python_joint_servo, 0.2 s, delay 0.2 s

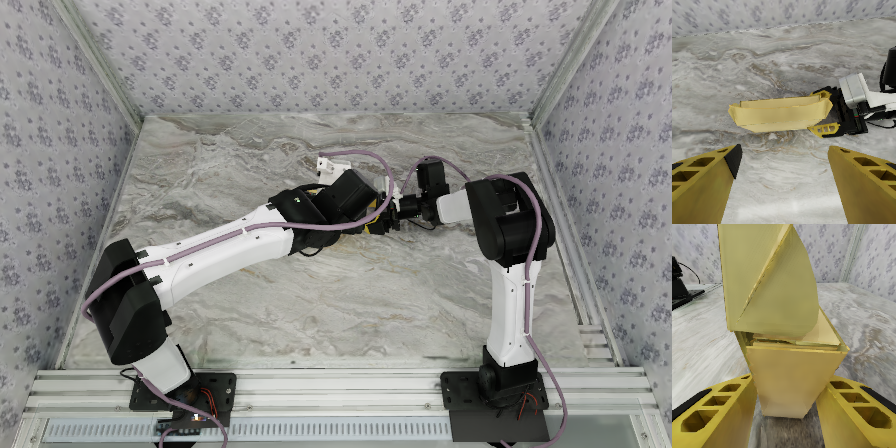R joints 12 126 64 17 -72 -44, 390 -57 48, 1 97 -23, 100 -1 0, 47. L joints -56 98 81 -40 -31 -37, 322 9 184, 70 -6 -72, -11 -99 -2, 79. Camera -112 -3 855, 50 1 -86, 0 -100 -1
right.servo_j([0.213, 2.208, 1.121, 0.291, -1.249, -0.773])
right.gripper.move(0.047)
left.servo_j([-0.969, 1.719, 1.419, -0.697, -0.549, -0.647])
left.gripper.move(0.079)

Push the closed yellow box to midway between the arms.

right.servo_j([0.210, 2.210, 1.111, 0.309, -1.247, -0.759])
right.gripper.move(0.039)
left.servo_j([-0.968, 1.713, 1.416, -0.686, -0.543, -0.642])
